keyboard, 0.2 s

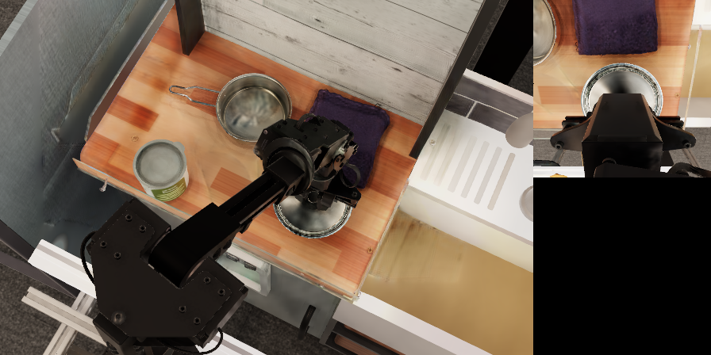R 55 799 277, 0 100 1, 89 0 -45, 14. Camera 865, 0 94 35, 100 0 0

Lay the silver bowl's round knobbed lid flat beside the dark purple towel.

> d5 f10 s7 x14
